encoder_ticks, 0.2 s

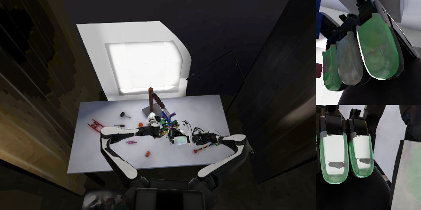R joints -48 -64 65 -69 61 -108, 391 -36 125, 48 40 -78, 53 -84 -10, 18, tips 45 99 72, 49 54 77, 24 79 11, 36 79 -5, 51 78 -21. L joints 18 -78 53 64 76 -88, 465 23 141, 51 -75 -42, 61 66 -45, 19, tips 23 -97 66, 22 -49 70, 16 -78 7, 32 -76 -5, 50 -74 -17. Camera -192 45 1306, 56 2 -83, 3 -100 0
1504,1324,2790,1265,2745,820,18,45,99,72,49,54,77,24,79,11,36,79,-5,51,78,-21,2249,1164,2647,2774,2912,1045,19,23,-97,66,22,-49,70,16,-78,7,32,-76,-5,50,-74,-17

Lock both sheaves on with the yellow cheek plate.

1497,1327,2778,1271,2747,809,0,45,99,73,49,54,77,24,79,11,36,79,-5,51,78,-21,2249,1164,2647,2773,2911,1045,3,22,-97,66,22,-49,70,16,-78,7,32,-76,-5,50,-74,-17
